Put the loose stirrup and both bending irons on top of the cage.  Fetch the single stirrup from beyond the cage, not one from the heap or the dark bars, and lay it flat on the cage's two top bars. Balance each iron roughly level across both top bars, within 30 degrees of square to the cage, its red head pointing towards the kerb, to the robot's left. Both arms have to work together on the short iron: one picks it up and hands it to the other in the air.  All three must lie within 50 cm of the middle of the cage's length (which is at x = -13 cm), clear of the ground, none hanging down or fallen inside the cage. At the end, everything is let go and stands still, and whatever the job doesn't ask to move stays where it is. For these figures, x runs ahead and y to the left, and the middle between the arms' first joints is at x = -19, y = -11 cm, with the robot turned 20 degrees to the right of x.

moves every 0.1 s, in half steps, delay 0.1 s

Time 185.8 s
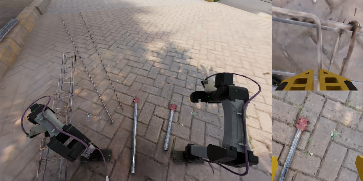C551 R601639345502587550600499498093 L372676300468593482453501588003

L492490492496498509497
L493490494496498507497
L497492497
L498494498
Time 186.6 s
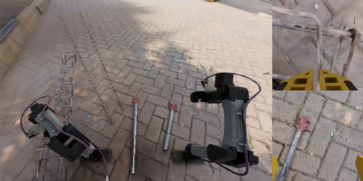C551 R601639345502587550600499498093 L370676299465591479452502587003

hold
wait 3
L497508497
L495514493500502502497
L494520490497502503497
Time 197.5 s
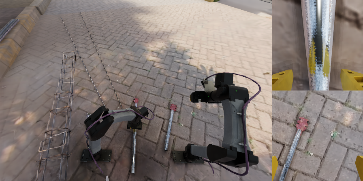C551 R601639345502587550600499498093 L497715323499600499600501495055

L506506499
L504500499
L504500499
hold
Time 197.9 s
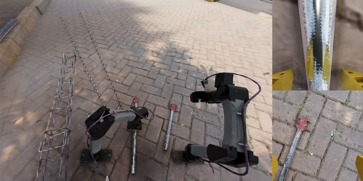C551 R601639345502587550600499498093 L497716323499600499600501495055

hold
hold
hold
hold
hold
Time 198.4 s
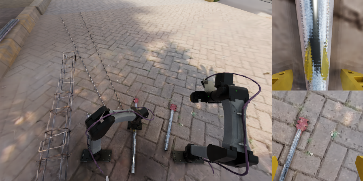C551 R601639345502587550600499498093 L498716323499600499600501496055

L500500500500500500460
L500500500500500500460
L500500500500500500463
L500500500500500502476
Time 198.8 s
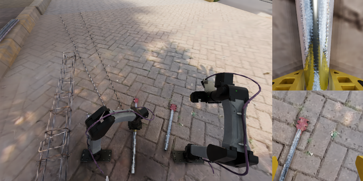C551 R601639345502587550600499498093 L498716323499600499600501496025

L500500502500500502476
L500500502500500502475
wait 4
R500500500500500500477 L500478500
R500500500500500500477 L500456500
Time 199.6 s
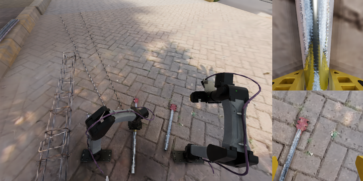C551 R601639345502587550600499498083 L498716323499600499600501496025

R500500500500500500487 L497428505
L494400511500496498490
L497400514503496495490
L486402536506486491490
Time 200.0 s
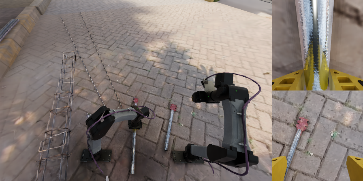C551 R601639345502587550600499498071 L497711323495600497600505496025

L469404557506476489490
L456400572508470490490
L450398577511468488490
L452400571513468488490
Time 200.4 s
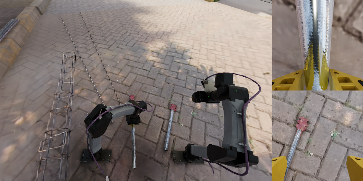C551 R601639345502587550600499498071 L492706332495600494599505510025

L449400567513468488490
L443400563513468488490
L439398565513468488490
L435398562514468491490
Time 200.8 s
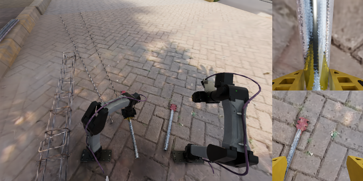C551 R601639345502587550600499498070 L483701342496600494596505527025

L456408542514478491490
L453410537514480491490
L447410538514478493490
L435404545514472493490
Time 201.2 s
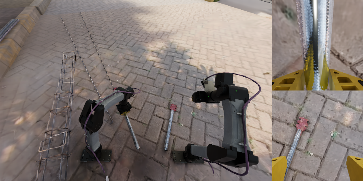C551 R601639345502587550600499498070 L476697349497600494592505539025

L446410540516478491490
L443414535516476493490
L439416528513476495490
L429410534513472495490
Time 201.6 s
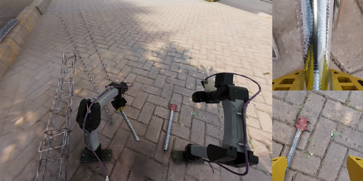C551 R601639345502587550600499498070 L467692355499600495586504551025

L442416530515478495490
L439420528515476495490
L436424521513476497490
L424418522513474497490
